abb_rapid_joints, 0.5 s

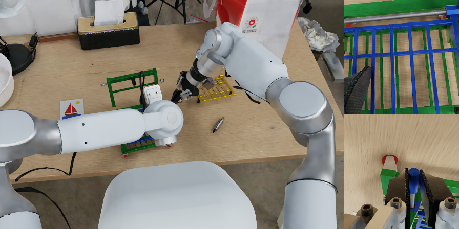R joints 34 71 -86 38 -132 -4 70, 694 -91 67, 7 48 -88, -97 -17 -16, 9. L joints -37 -76 80 -88 -148 -4 -71, 623 -1 72, 61 10 -78, 14 -99 -1, 80. Camera -122 22 1037, 62 -8 -78, -13 -99 0
T_ROB_R: MoveAbsJ [33.5,70.5,-85.8,38.0,-131.7,-4.3,70.4], vmax, fine, tool0;
T_ROB_R: g_MoveTo 8.7;
T_ROB_L: MoveAbsJ [-36.7,-75.7,79.8,-88.3,-147.6,-3.5,-70.9], vmax, fine, tool0;
T_ROB_L: g_MoveTo 80.3;

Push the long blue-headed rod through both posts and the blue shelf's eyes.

T_ROB_R: MoveAbsJ [35.9,69.6,-89.1,41.9,-130.6,-1.4,67.7], vmax, fine, tool0;
T_ROB_R: g_MoveTo 0.0;
T_ROB_L: MoveAbsJ [-36.7,-75.7,79.8,-88.1,-147.6,-3.6,-71.1], vmax, fine, tool0;
T_ROB_L: g_MoveTo 39.8;
